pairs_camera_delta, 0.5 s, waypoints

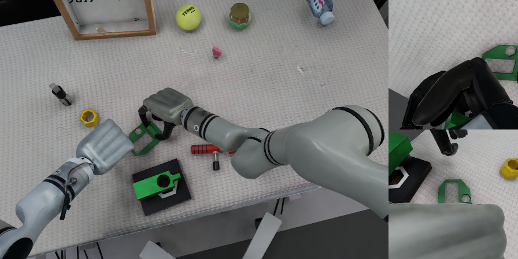R -103 3 800, -52 69 51, -68 -69 24, 29, tips -17 96 111, -32 121 134, -29 87 77, -41 86 60, -60 81 54. L -190 59 729, -11 41 90, 71 -60 36, 16, tips 15 96 107, 41 110 136, 36 84 80, 49 85 63, 64 81 53. Camera 770, 0 -32 -95

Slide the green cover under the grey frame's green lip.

R: position x=+0 y=-6 z=-18 rotation rx=+0.0 ry=-0.1 rz=+0.0 grip=-29 | L: position x=+0 y=+0 z=+0 grip=+7 thumb thumb_x=+0 thumb_y=+0 thumb_z=+0 index index_x=+0 index_y=+0 index_z=+0 little little_x=+0 little_y=+0 little_z=+0
